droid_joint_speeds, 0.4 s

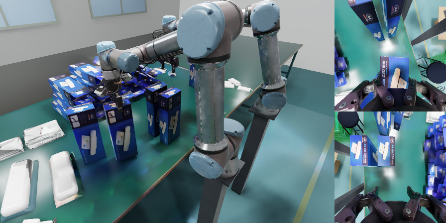R joints 108 -69 81 -104 -90 109, 568 17 413, 1 0 -100, 100 -2 1, 87. L joints 93 -80 105 -114 -90 -68, 520 465 358, 0 0 -100, -95 31 0, 73. Camera -199 900 874, 55 -63 -56, -75 -66 0

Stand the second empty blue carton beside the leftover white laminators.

[0.26, 0.22, -0.32, 0.11, 0.02, 0.24, 0.00, 0.33, 0.37, -0.48, 0.11, 0.00, 0.34, 0.17]
